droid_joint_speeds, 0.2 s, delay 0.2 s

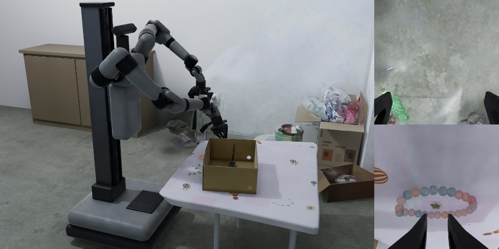R joints -36 -20 -71 -57 -82 -12 -70, 442 231 42, 40 1 -91, 3 100 3, 20. L joints -60 107 -80 -121 -4 5 -53, 246 410 172, 0 0 -100, -100 -2 0, 89. Camera 917 -1654 830, -32 88 -34, 94 34 0

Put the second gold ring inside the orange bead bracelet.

[-0.18, 0.68, -0.19, -0.90, 0.31, 0.00, -0.09, 0.77, 0.00, 0.00, 0.00, 0.00, 0.00, 0.00, 0.00, 0.01]
